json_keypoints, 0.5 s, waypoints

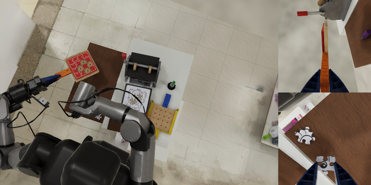R 265 147 68, -1 0 -100, 53 85 -1, 24. L 316 366 172, 78 -60 -17, -13 11 -99, 12. Camera 228 -119 1245, 16 8 -98, 41 -91 0
{"right": {"points": [266.1, 147.3, 188.0, 253.7, 128.1, 68.2, 276.9, 165.7, 67.9]}, "left": {"points": [222.8, 438.2, 192.9, 314.1, 367.5, 156.5, 318.4, 364.1, 188.0]}}

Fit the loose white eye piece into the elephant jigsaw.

{"right": {"points": [294.1, 110.5, 225.2, 288.2, 91.3, 105.2, 299.7, 128.8, 105.1]}, "left": {"points": [222.8, 438.3, 192.9, 314.9, 367.0, 162.4, 317.6, 364.8, 182.1]}}
